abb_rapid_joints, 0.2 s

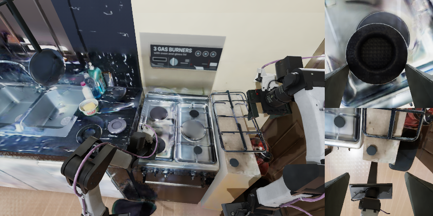R joints -11 86 109 -88 -4 -9, 274 -353 306, 43 0 -90, -1 -100 -1, 87. L joints -30 106 35 33 -1 1, 350 113 -5, 70 -38 -60, -50 -86 -3, 86. Camera -114 51 821, 67 -3 -74, -8 -100 -3
T_ROB_R: MoveAbsJ [-10.8,86.4,109.3,-87.9,-4.5,-8.8], vmax, fine, tool0;
T_ROB_R: g_MoveTo 87.0;
T_ROB_L: MoveAbsJ [-29.9,105.6,35.1,33.4,-0.6,1.4], vmax, fine, tool0;
T_ROB_L: g_MoveTo 86.0;

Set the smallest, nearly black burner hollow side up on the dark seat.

T_ROB_L: MoveAbsJ [-31.0,111.5,40.3,34.7,-1.5,0.6], vmax, fine, tool0;
T_ROB_L: g_MoveTo 45.0;
